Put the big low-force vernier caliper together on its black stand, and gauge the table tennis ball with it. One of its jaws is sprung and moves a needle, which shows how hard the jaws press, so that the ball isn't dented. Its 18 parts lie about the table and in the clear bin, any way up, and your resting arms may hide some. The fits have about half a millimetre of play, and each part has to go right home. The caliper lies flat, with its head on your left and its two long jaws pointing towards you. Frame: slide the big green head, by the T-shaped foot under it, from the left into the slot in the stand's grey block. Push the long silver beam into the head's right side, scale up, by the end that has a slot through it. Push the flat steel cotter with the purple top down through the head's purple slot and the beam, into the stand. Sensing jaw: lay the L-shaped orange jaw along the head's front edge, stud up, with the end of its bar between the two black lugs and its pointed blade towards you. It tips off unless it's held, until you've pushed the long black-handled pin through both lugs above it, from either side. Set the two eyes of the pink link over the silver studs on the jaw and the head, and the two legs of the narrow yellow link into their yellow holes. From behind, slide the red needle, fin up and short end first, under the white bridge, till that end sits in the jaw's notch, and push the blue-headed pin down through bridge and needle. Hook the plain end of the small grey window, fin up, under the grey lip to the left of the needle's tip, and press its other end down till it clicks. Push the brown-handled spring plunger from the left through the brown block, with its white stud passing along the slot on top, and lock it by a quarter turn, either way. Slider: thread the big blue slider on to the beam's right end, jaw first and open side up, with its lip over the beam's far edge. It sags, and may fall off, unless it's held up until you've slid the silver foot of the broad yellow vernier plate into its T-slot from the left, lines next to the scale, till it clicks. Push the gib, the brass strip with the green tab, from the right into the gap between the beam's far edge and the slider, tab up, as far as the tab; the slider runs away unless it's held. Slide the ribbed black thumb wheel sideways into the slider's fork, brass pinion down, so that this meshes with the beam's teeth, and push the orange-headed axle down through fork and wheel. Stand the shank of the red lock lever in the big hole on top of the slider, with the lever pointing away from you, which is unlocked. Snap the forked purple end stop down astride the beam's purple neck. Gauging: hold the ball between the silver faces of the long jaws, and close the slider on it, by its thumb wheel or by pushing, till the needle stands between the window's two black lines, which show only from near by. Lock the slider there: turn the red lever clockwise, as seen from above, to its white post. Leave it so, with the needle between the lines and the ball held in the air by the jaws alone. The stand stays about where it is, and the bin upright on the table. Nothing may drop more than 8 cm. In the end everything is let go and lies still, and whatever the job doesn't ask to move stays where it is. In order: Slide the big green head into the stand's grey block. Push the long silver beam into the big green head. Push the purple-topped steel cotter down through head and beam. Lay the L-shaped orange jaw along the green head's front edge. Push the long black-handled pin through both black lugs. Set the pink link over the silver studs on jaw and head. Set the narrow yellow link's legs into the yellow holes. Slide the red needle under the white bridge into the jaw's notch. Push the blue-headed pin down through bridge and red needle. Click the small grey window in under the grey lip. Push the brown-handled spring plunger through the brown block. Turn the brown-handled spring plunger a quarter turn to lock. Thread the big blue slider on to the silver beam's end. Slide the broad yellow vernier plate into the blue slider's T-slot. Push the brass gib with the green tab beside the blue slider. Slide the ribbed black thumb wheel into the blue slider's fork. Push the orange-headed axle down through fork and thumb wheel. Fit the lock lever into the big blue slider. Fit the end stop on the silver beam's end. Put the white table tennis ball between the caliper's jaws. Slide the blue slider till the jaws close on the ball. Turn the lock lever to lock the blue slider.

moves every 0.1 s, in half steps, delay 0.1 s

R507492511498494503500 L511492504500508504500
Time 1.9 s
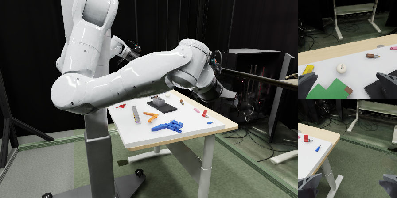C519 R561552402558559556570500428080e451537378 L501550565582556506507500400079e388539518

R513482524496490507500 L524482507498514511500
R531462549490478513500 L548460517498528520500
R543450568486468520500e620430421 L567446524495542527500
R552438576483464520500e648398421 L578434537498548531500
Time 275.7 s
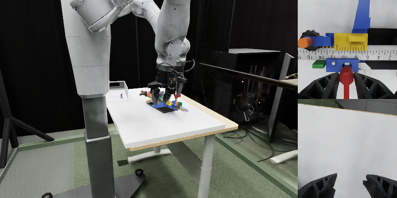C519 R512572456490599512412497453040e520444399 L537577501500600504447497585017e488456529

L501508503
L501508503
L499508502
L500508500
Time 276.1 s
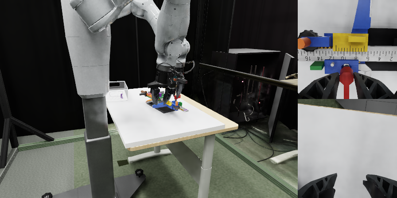C519 R512572456490599512412497453040e520444399 L537579502500600504447497584017e489458529

L502510501
L502510501
L501510503
L500510500
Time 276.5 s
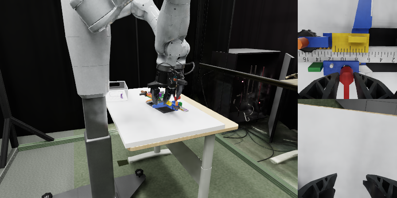C519 R512572456490599512412497453040e520444399 L537581502500600504447497584017e489459529

L500510500
L500510500
L499510502
L499510502
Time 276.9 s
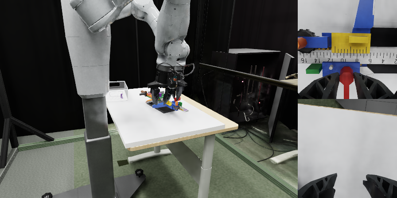C519 R512572456490599512412497453040e520444399 L537582502500600504446497584017e490460529

L497510501
L497506501
L499504502
L497504501
L497504501
L497504501
L497504501
L497504501
L497504501
L497504501
L497504501
L498502499500500500514
L500500500
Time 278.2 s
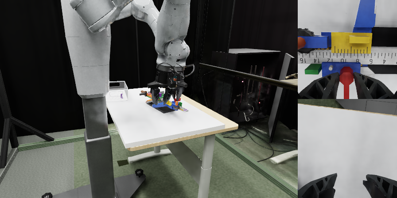C519 R512572456490599512412497453040e520444399 L537583502500600504446497584018e490461529

L500500500500500500507
hold
hold
hold
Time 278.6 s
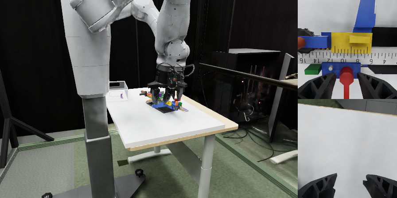C519 R512572456490599512412497453040e520444399 L537583502500600504446497584027e490460529

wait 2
L500484500
L497468501
L479452515498490499500
L461446530495480497500
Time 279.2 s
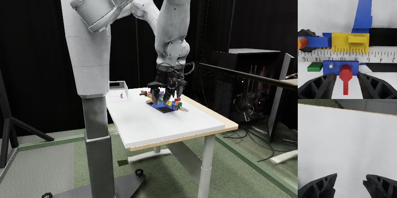C519 R513572456490599512412497453040e520444399 L536579502500600504445497584027e488457531

L430456554491466495500
L406470567489456496500
L385486578488452500500
L385492578487450499500
